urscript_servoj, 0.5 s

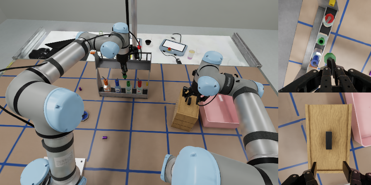R joints 73 -106 116 -101 -90 -1, 399 -358 254, -1 1 -100, -27 -96 0, 59. L joints -108 -113 -72 -84 91 54, 592 52 274, 0 0 -100, -95 -31 0, 7. Camera -110 -63 949, 63 1 -78, 4 -100 1
servoj([1.2804, -1.8518, 2.0226, -1.7694, -1.5715, -0.0158]) # right
rq_move(86) # right
servoj([-1.8791, -1.9688, -1.2593, -1.4603, 1.5840, 0.9426]) # left
rq_move(236) # left

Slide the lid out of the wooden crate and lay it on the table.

rq_move(88) # right
servoj([-1.6964, -1.8276, -1.5815, -1.2783, 1.5791, 1.2273]) # left
rq_move(255) # left
